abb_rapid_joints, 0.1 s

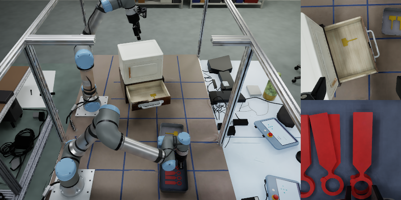R joints 90 -52 83 -122 -91 183, 696 -234 24, 0 0 -100, 4 100 0, 28. L joints -73 -91 -32 -132 86 16, 426 336 692, 26 0 -97, -1 -100 0, 87. Camera 496 -1158 1490, 0 74 -68, 100 0 0
T_ROB_R: MoveAbsJ [90.4,-51.8,83.2,-122.0,-91.0,182.8], vmax, fine, tool0;
T_ROB_R: g_MoveTo 27.8;
T_ROB_L: MoveAbsJ [-73.3,-91.1,-32.5,-131.9,86.1,16.4], vmax, fine, tool0;
T_ROB_L: g_MoveTo 87.3;

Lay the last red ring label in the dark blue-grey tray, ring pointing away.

T_ROB_R: MoveAbsJ [90.4,-52.5,82.6,-120.7,-91.0,182.8], vmax, fine, tool0;
T_ROB_R: g_MoveTo 68.8;
T_ROB_L: g_MoveTo 87.8;
